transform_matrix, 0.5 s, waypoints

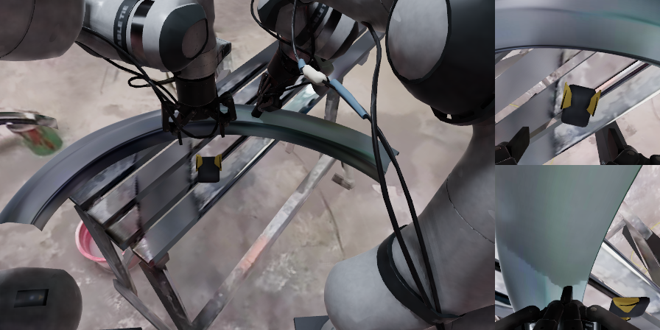R 512 -116 1007, -8 43 -90, -100 -5 6, 0. L 396 17 1038, -9 -2 -100, 20 -98 1, 89. Camera -132 -25 1602, 62 -7 -78, -7 -100 4
right matrix: 0.018 -0.997 -0.077 0.512 -0.904 -0.049 0.426 -0.116 -0.428 0.062 -0.902 1.007; gripper: 0.000
left matrix: 0.976 0.199 -0.085 0.396 0.198 -0.980 -0.023 0.017 -0.088 0.006 -0.996 1.038; gripper: 0.089

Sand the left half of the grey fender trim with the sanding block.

right matrix: -0.010 -0.997 -0.074 0.514 -0.907 -0.022 0.420 -0.114 -0.421 0.071 -0.904 0.998
left matrix: 0.998 -0.015 -0.059 0.390 -0.015 -1.000 0.001 0.006 -0.059 0.000 -0.998 1.031
